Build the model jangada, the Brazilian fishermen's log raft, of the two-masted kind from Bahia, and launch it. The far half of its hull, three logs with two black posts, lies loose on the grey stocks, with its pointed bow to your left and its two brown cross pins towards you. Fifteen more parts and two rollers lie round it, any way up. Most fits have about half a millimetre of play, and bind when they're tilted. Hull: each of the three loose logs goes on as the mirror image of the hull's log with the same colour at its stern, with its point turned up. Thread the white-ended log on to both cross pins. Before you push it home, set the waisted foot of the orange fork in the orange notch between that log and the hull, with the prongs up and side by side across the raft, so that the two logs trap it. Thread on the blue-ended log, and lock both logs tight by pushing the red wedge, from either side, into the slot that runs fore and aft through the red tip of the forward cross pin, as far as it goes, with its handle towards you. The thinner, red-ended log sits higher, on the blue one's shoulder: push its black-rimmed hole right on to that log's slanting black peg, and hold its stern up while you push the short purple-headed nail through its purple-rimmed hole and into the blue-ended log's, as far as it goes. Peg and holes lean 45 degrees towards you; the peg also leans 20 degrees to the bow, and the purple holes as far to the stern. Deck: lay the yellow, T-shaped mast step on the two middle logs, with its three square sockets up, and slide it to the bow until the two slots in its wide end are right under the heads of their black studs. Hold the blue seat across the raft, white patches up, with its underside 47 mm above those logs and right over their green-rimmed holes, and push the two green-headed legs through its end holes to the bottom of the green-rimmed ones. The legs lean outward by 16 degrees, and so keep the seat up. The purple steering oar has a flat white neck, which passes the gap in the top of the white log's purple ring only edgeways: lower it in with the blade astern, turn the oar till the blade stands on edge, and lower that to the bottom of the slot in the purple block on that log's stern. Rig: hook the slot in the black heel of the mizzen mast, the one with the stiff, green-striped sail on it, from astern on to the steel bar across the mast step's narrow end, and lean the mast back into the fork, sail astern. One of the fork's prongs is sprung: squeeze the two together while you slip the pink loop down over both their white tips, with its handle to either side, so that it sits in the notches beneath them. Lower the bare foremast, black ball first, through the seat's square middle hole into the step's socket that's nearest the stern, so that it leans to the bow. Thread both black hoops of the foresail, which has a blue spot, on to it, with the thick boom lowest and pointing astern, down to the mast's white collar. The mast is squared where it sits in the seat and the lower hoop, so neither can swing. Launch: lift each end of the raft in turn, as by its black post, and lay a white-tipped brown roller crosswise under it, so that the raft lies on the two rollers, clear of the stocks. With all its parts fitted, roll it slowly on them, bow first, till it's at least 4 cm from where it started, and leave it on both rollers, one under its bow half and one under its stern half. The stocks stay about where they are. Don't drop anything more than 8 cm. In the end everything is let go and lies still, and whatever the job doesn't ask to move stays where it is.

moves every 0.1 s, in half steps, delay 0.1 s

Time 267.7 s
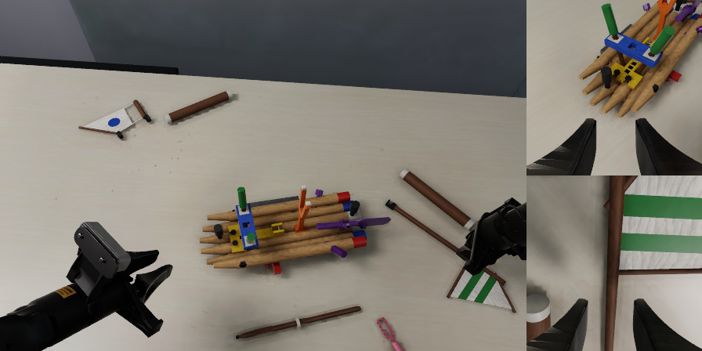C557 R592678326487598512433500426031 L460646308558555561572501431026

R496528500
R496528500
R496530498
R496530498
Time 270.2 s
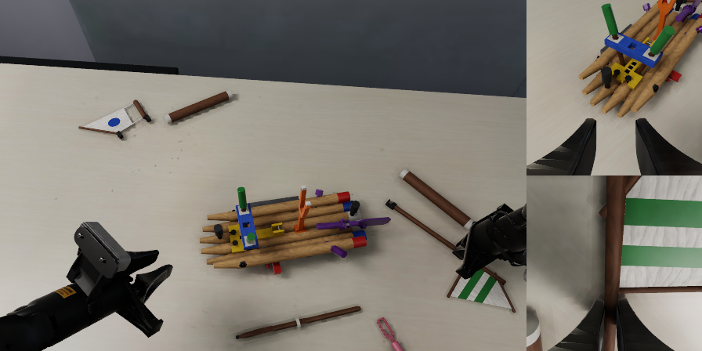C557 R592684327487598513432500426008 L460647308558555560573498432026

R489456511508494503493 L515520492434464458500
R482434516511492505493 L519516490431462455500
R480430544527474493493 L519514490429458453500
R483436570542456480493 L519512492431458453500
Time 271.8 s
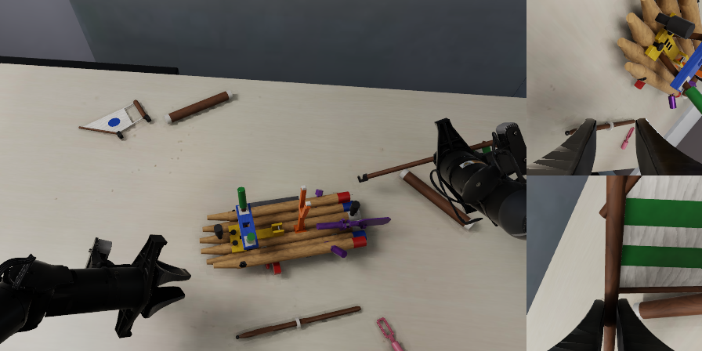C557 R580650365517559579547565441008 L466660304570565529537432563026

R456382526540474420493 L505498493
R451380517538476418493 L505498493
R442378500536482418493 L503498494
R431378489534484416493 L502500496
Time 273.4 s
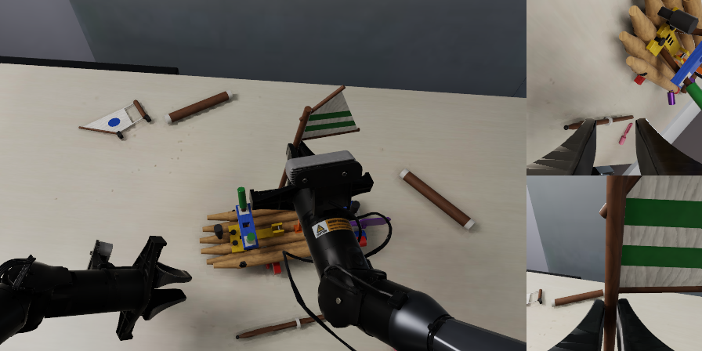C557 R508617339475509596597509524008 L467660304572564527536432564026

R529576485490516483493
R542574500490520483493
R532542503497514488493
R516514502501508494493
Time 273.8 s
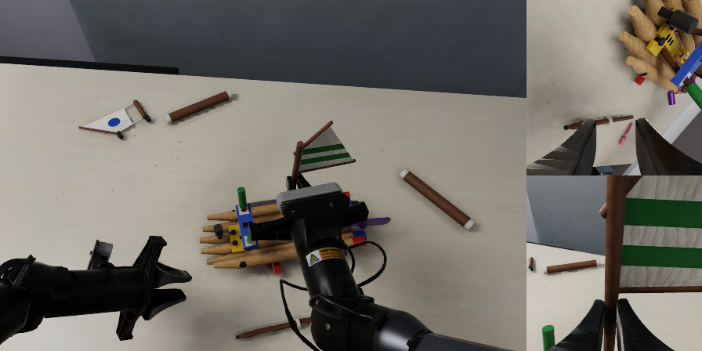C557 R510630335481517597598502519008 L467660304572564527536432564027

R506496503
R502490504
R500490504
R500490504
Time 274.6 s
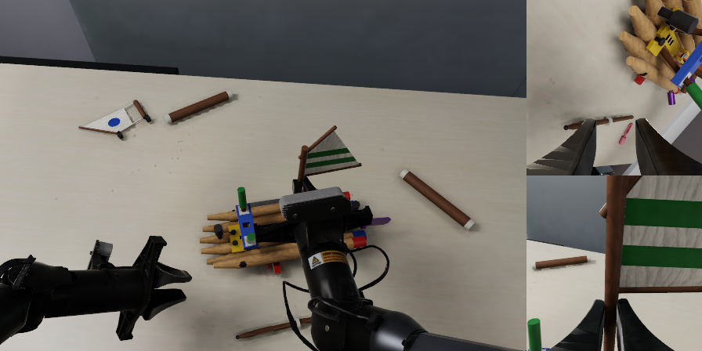C557 R512632335484517597599499516008 L467660304572564527536432564027

R498496502
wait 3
R496504500
R490508503498498500493
R486510503496498498493
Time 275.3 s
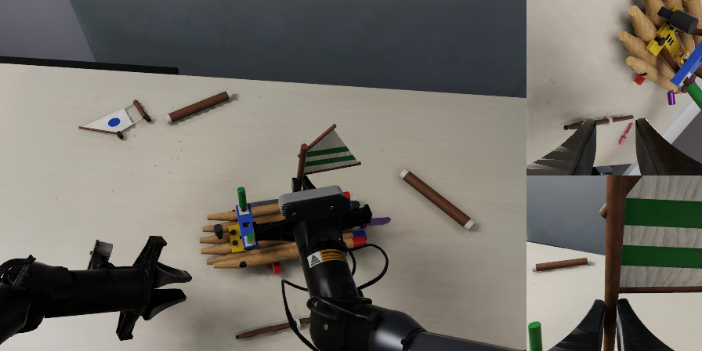C557 R512631336484517597599499516008 L467660304572564527536432564027

R486508501
R490508499
R492510497
R494510497
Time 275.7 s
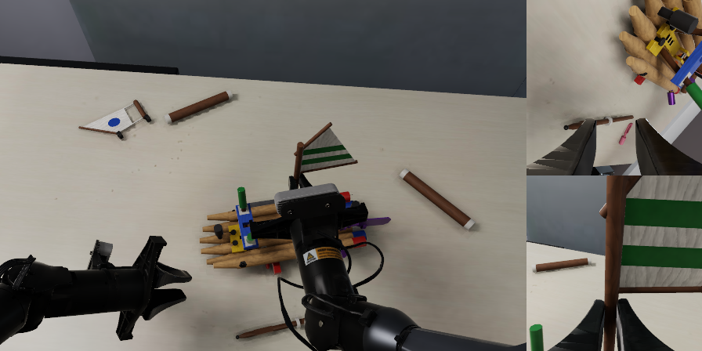C557 R511631336484517597599499516008 L467660304572564527536432564027

R494508497
R494508497
R496506498
R496504498
hold
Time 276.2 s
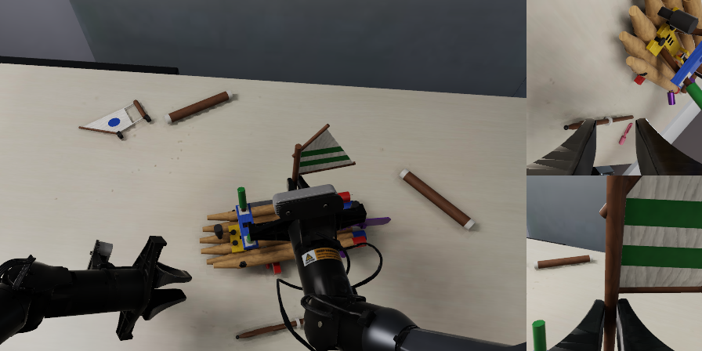C557 R510632336484518597599499517008 L467660304572564527536432564027

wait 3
R498502500
R494504501500498500493
R494502501
R496500500
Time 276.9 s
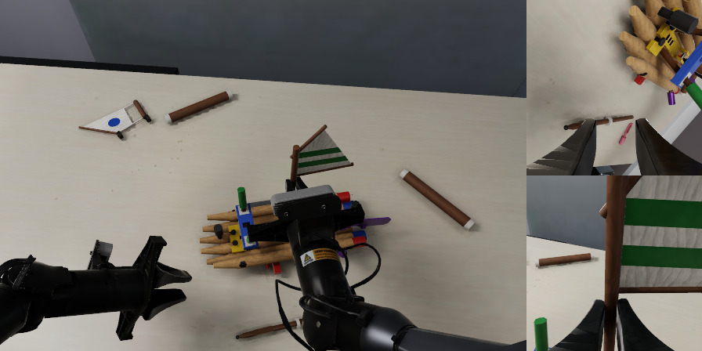C557 R510633336483519597598499517008 L467660304572564527536432564027

R496498500
hold
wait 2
R508490497
R519484494
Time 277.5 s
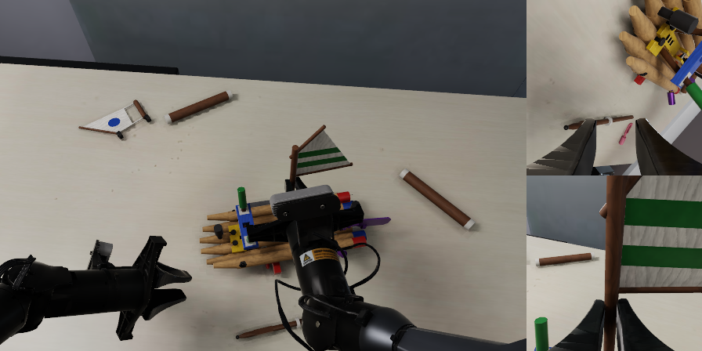C557 R509633336483519597598498518008 L467660304572564527536432564027

R520486496
R518490498
R512496499
R510498499
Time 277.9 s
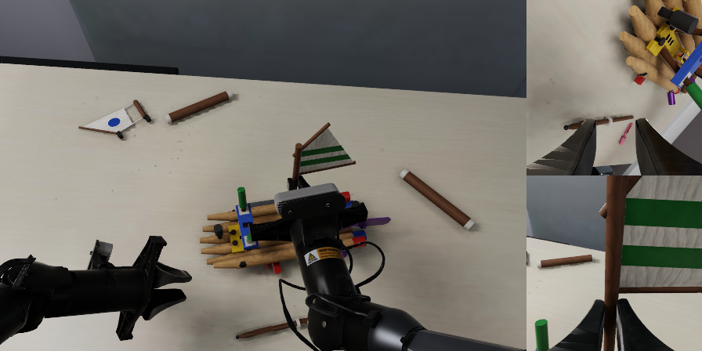C557 R510631336482519597598500518008 L467660304572564527536432564027

R512496499
R512496499
R508498499
R504498500
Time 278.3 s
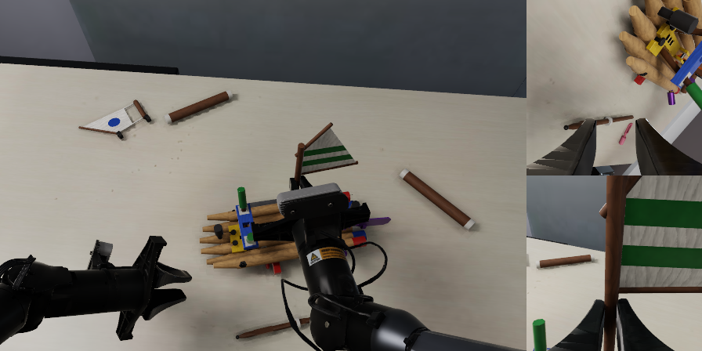C557 R511631336482519597598500518008 L467660304572564527536432564027

hold
hold
R496504500
R492508503
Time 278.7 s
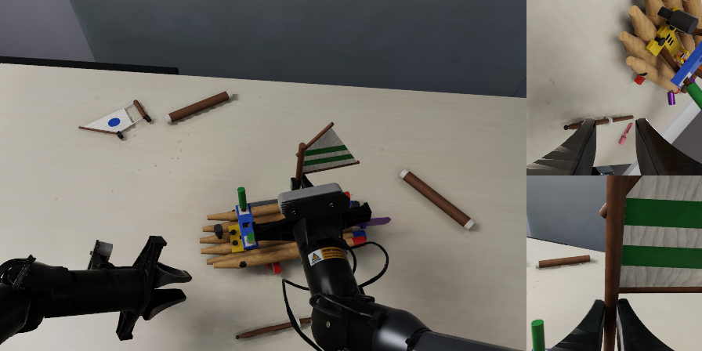C557 R511631336482519597598499518008 L467660304572564527536432564027

R488508503
R488508503
R490504503
R492500503
R492498503
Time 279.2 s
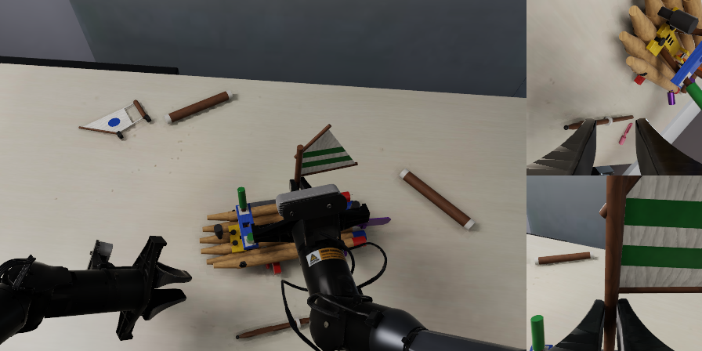C557 R511632336482520596598498518008 L467660304572564527536432564027

R492498503
R492498503
R494498503
R496498502
hold
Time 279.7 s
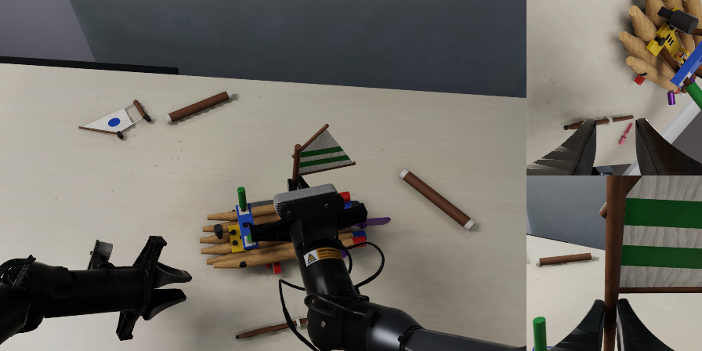C557 R510632336482519597598498518008 L467660304572564527536432564027

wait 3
R496502500
R492504501500500502493
R492504499502500500493
R496502500
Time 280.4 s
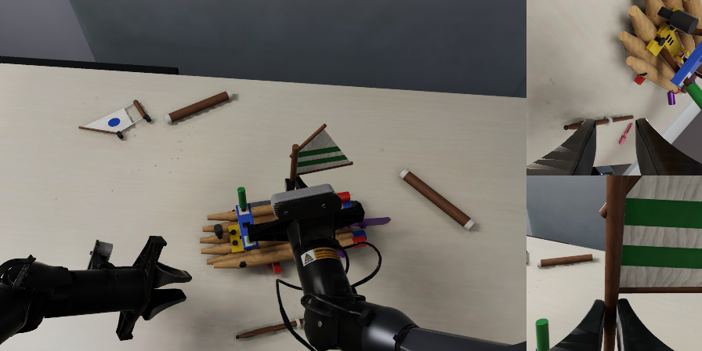C557 R509632336482518597598499518008 L467660304572564527536432564027

R496500498
R492500499
R490500499
R490502499
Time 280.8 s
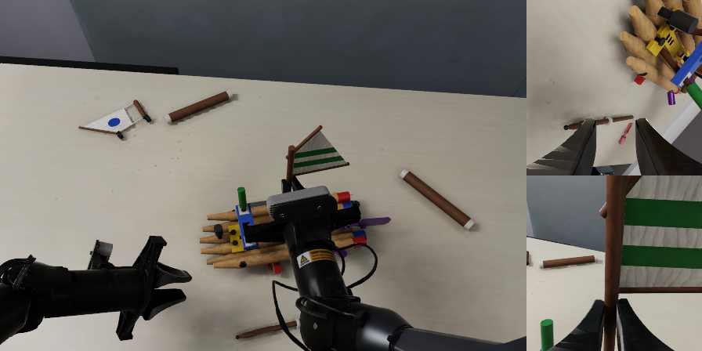C557 R508632336482517597598499519008 L467660304572564527536432564027

R492502499
R492502497
R492500497
R492500497
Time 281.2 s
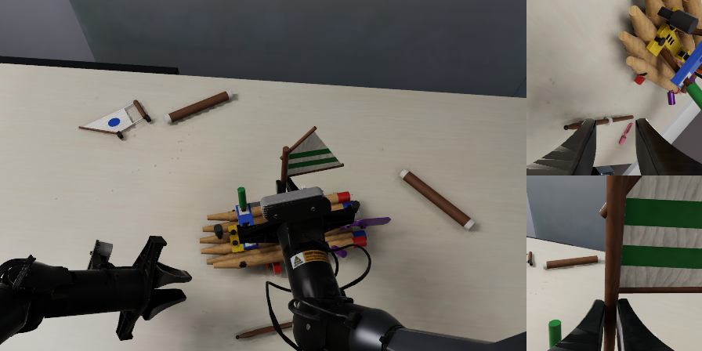C557 R506633336482517597598499519008 L467660304572564527536432564027

R496500498
hold
hold
hold
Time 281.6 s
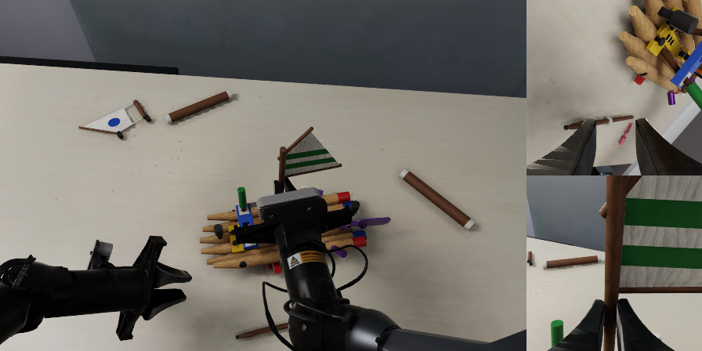C557 R505632335482517597598499518008 L467660304572564527536432564027

R506500501496498504493
R512500501495496509493
R514502499495494513493
R514502499495496511493
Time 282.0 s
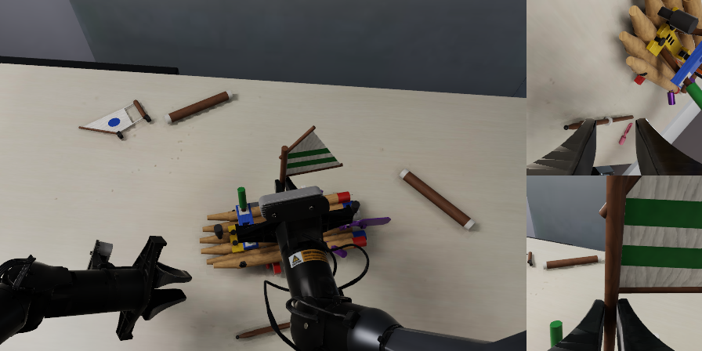C557 R506632336482518597598501518008 L467660304572564527536432564027

R514502499495496511493
R516502500495496511493
R514504499495496511493
R516504498493496513493
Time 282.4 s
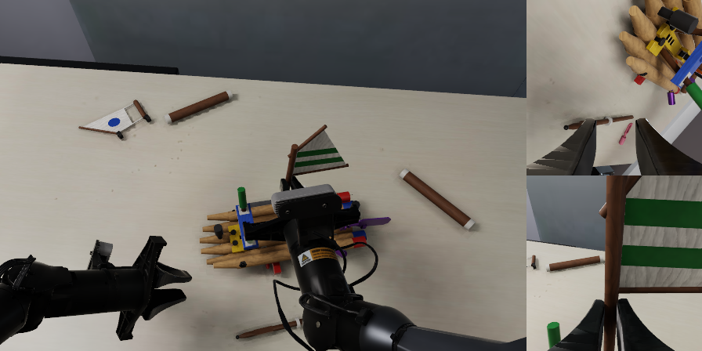C557 R508633336480518596598507519008 L467660304572564527536432564027

R518504498493498513493
R516504498495498513493
R516504498495498513493
R518504498495498513493
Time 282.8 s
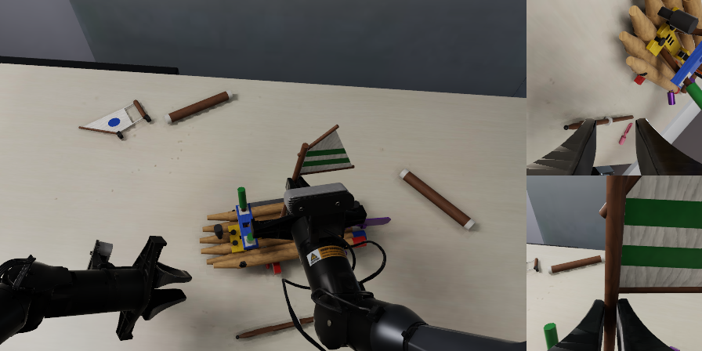C557 R510633337479519596597513519008 L467660304572564527536432564027

R516504498495500513493
R516504498495500513493
R518506498493498513493
R516504496495498513493
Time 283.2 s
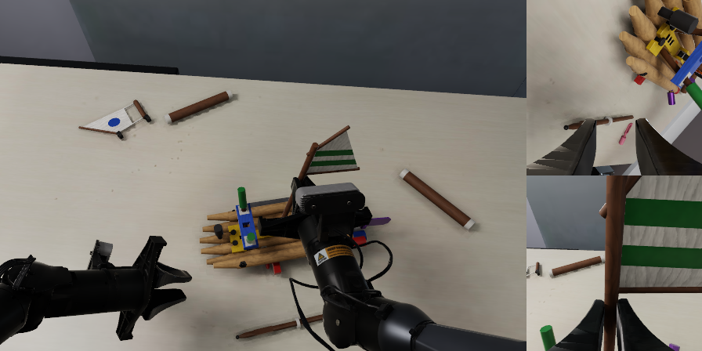C557 R513633337478519596596519519008 L467660304572564527536432564027

R518502496495498513493
R518502498497500512493
R518500498499500512493
R518502498497500512493
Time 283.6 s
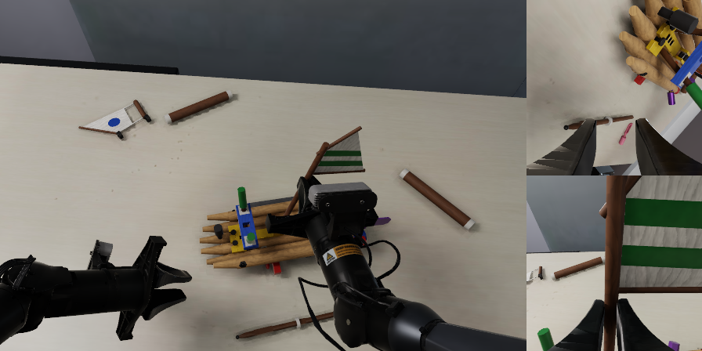C557 R515634338477518596595525518008 L467660304572564527536432564027

R520502498497498514493
R518500498497498512493
R516504498497498510493
R514508499497500508493
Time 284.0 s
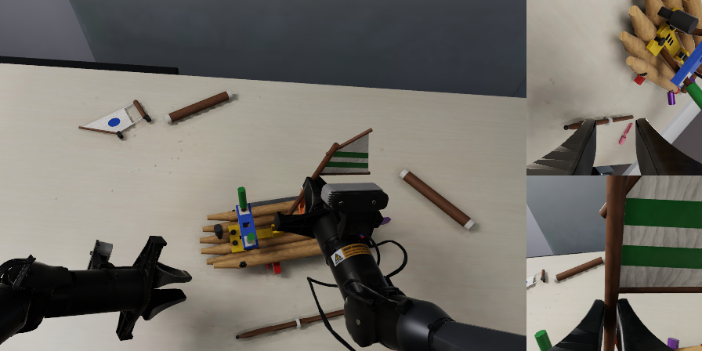C557 R517635338476518595593531518008 L467660304572564527536432564027

R514512499497500508493
R514514499495500509493
R516516500495500509493
R516516500495500511493
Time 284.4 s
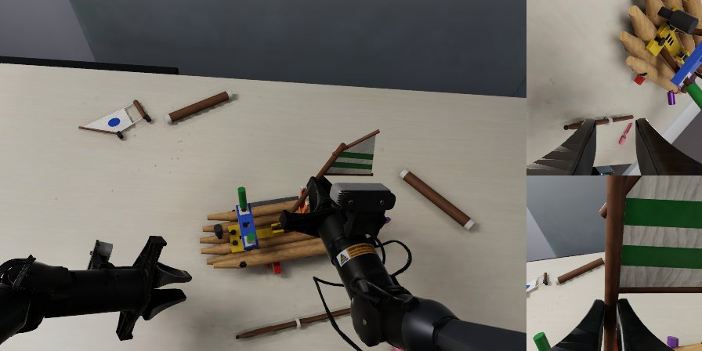C557 R519635338475518595592536517008 L467660304572564527536432564027

R516514498495498511493
R516514498495498511493
R518516498493498511493
R514516499495500511493
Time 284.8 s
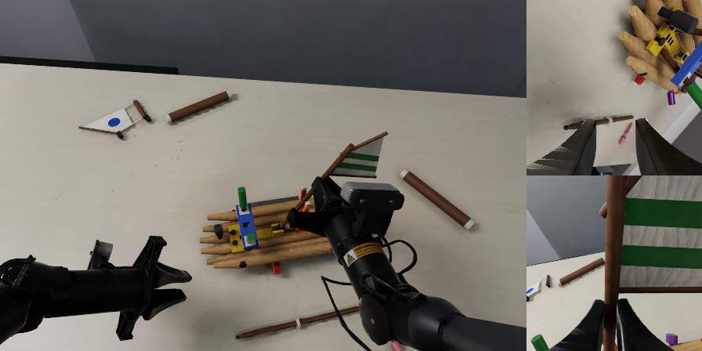C557 R521636339474518595589541517008 L467660304572564527536432564027

R516516498493500511493
R516516498493500513493
R514516499493498511493
R508508499497500506493
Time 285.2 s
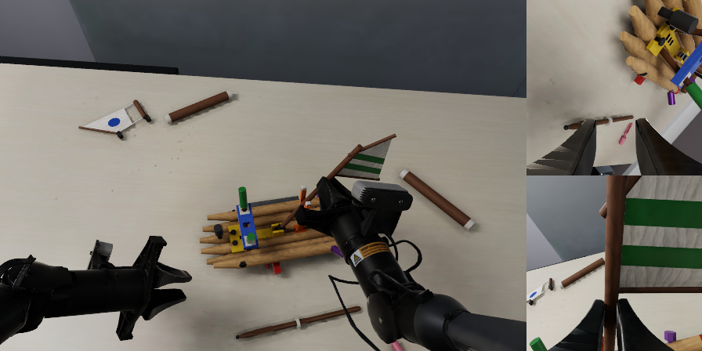C557 R523637340473518595587547515008 L467660304572564527536432564027

R502502502
hold
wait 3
R500502500500500502516
R500502500500500502516
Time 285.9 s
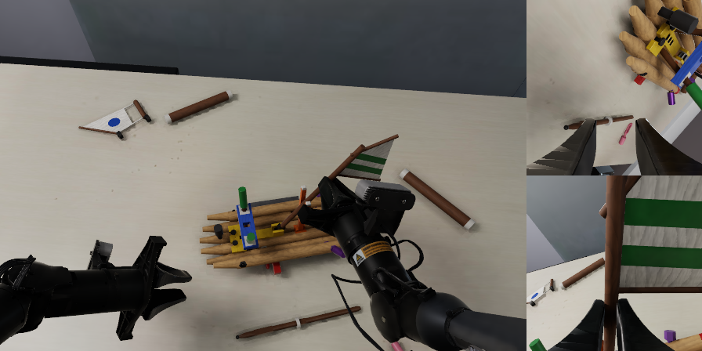C557 R524638340473518594586549515011 L467660304572564527536432564027

R500502500500500500512
R500500498
R500498498
R500498500
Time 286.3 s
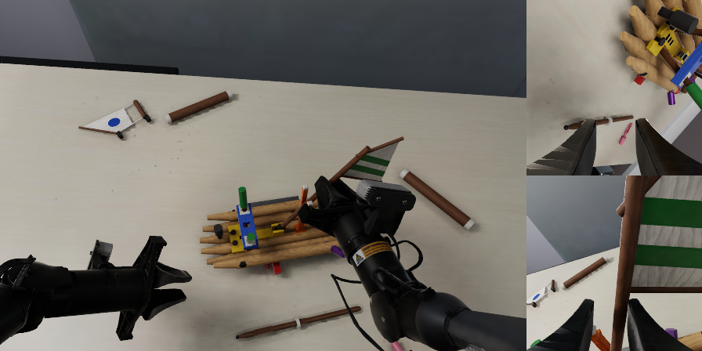C557 R524638340473519594585550515022 L467660304572564527536432564027

R500500498
R500500498
hold
hold
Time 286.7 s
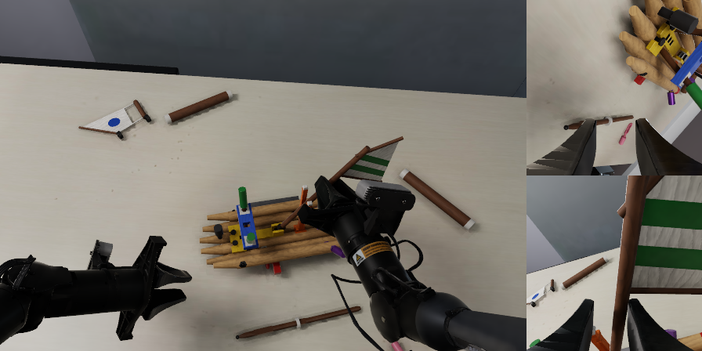C557 R524638340473518594586549515022 L467660304572564527536432564027

hold
R505500489498498502500
R506500479496498504500
R520504444488494503500
R532506414482492502500
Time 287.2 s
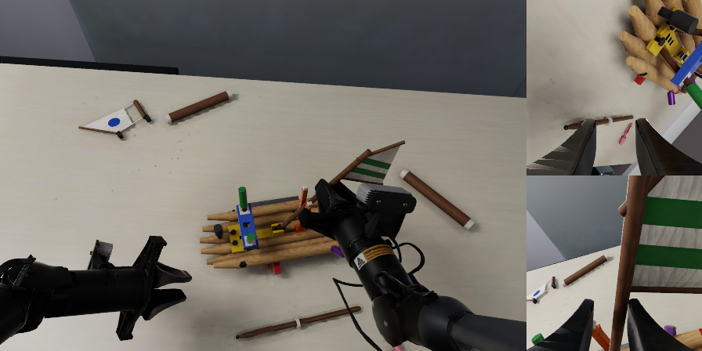C557 R525637337471519594585550516022 L467660304572564527536432564027

R543530403470488483500
R551552406460488464500
R557566412455484450508
R559570412452482445508
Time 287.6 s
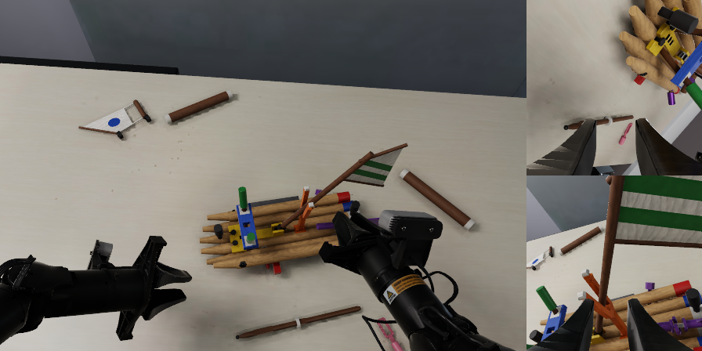C557 R532642322469538587590541515026 L467660304572564527536432564027

R559568412450482445507
R558562414450480443500
R558560416442478446500
R558558416436476448500
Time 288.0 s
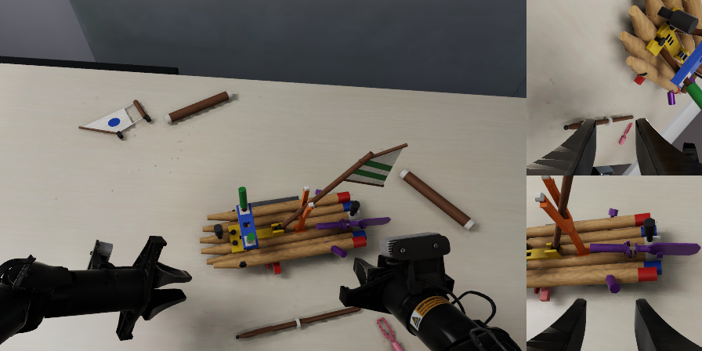C557 R540651309475565572597518518033 L467660304572564527536432564027

R550556415427476455500
R546552415422476460500
R544544421420478462500
R545544423414478464500
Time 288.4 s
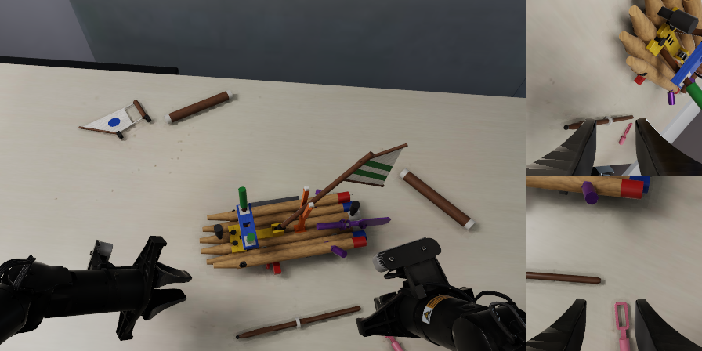C557 R548660295488593534596501530033 L467660304572564527536432564027

R542554434423480470500
R536566440431484475500
R524548459456490484500
R514522477477496492500
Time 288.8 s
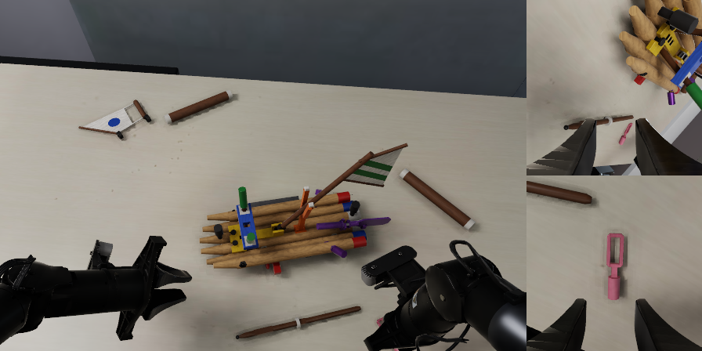C557 R553670287500600499592500539033 L467660304572564527536432564027

R507502489490500497500
R505498491492502497500
R505498491494502497500
R505500491494502497500
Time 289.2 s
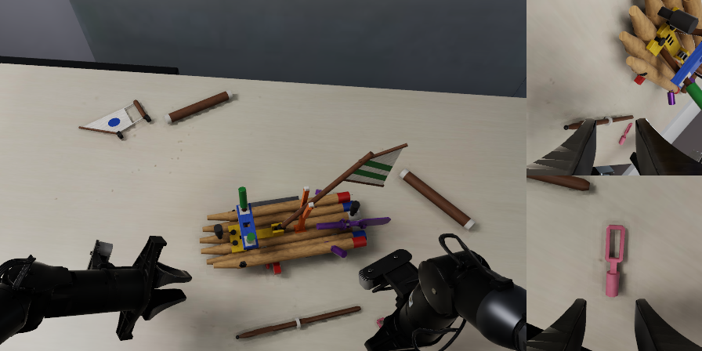C557 R553671286502600495591500541033 L467660304572564527536432564027

R503500492496502498500
R502500496
hold
hold
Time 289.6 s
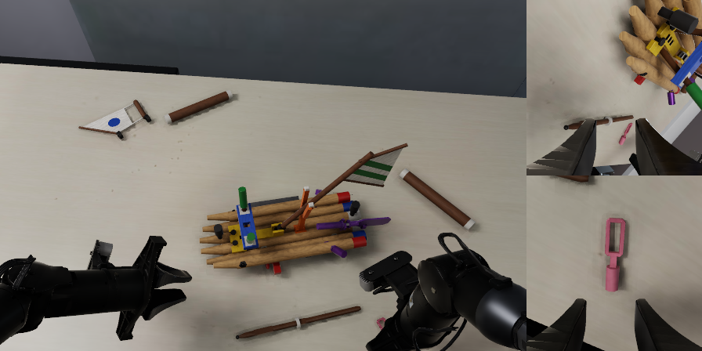C557 R554671285503600493591500541033 L467660304572564527536432564027

hold
R498506498500502502500
R493512495500502504500
R493526495500504504500
R495538494
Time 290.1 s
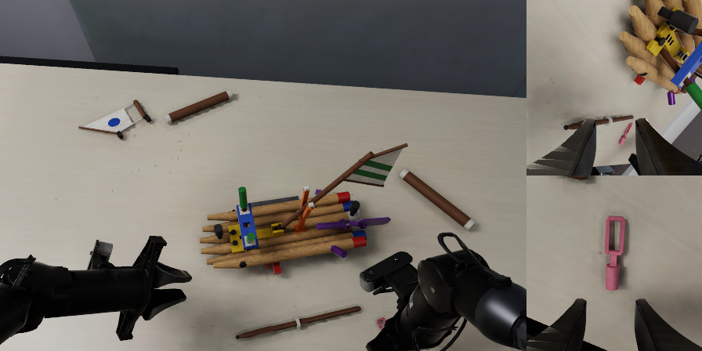C557 R554672284503600492592500540033 L467660304572564527536432564027

R498546496
R498546498
R498538498
R498532498
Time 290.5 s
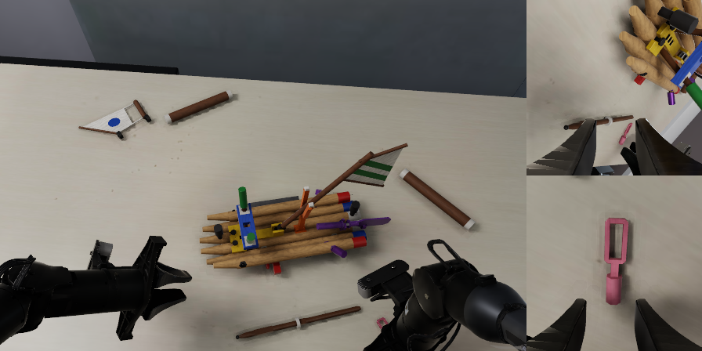C557 R554679283503600491592501538033 L467660304572564527536432564027

R498528498
R498526498
R498522498
R498522496
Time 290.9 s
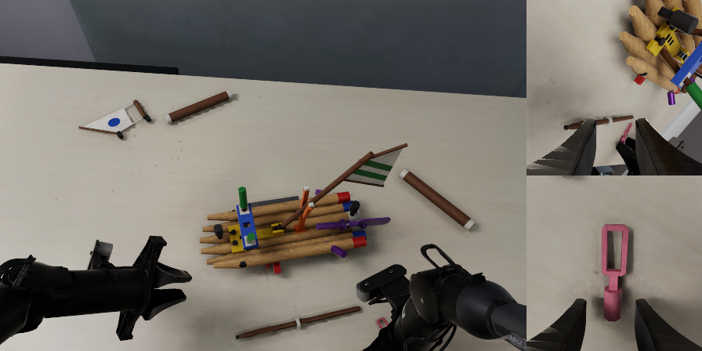C557 R554683283502600491592501538033 L467660304572564527536432564027

R498518496
R500510500500498500500
R500502504
hold
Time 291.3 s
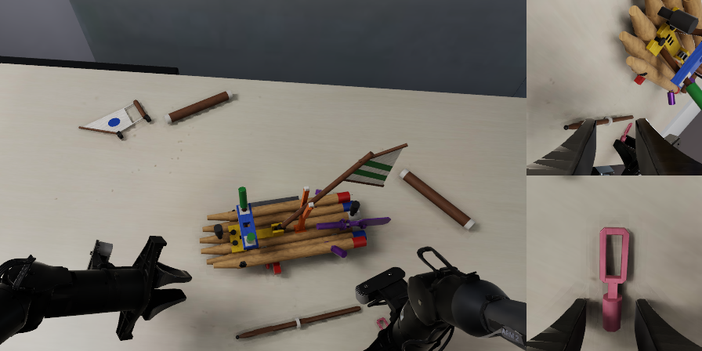C557 R554684283502600491593501538033 L467660304572564527536432564027

R498500504
hold
hold
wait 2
R500500502502498500467
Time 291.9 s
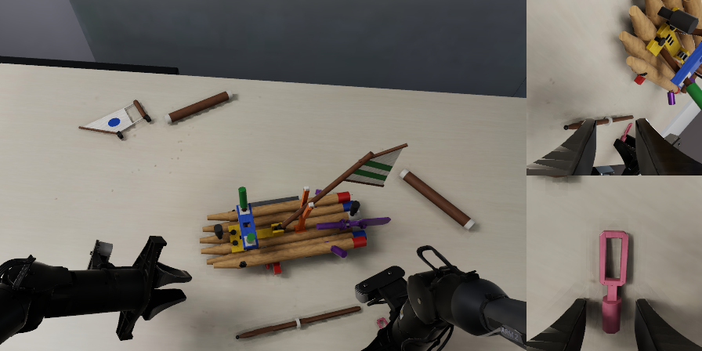C557 R554684284502600491592501538033 L467660304572564527536432564027

R500500502502500500467
R500500502502500500482
R500500500502500500490
R500500500500500500490
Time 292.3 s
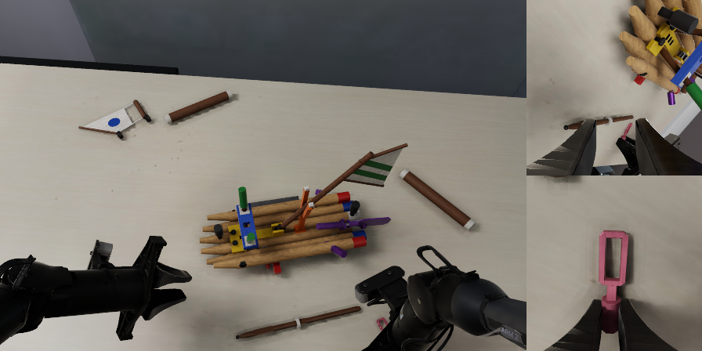C557 R554684284502600492592501538011 L467660304572564527536432564027

R500500500500500500490
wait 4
R498494502502500500490
R498486504504502500490
R501466510502510500490
R504448518502516500490
R518460540496544500490
R530482563492568501490
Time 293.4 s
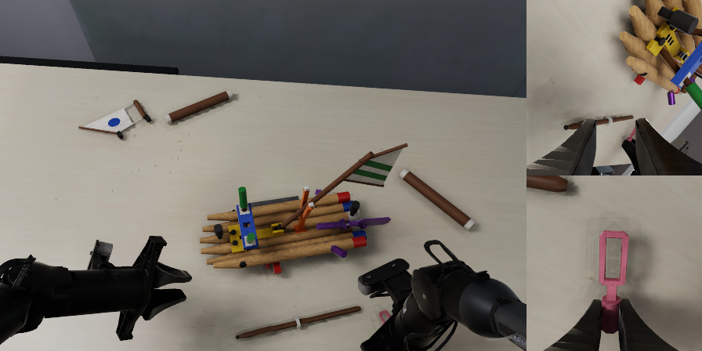C557 R554680286502600494595501532011 L467660304572564527536432564027

R539496587492584501490
R542500596494588503490
R547500604498586502490
R549500608500584502490
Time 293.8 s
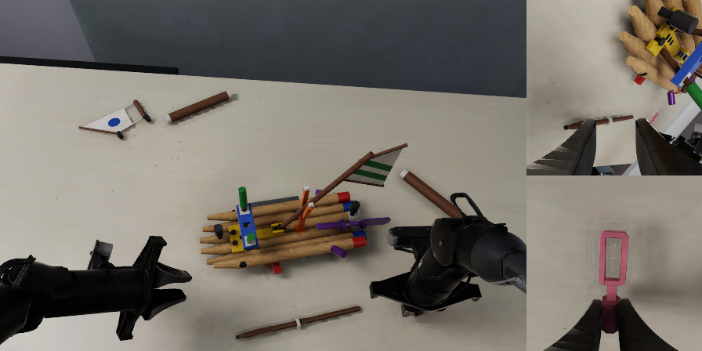C557 R561678301499600492599500490011 L467660304572564527536432564027

R538520583500564500490
R526540558498544500490
R511534527498524500490
R504518516500512502490
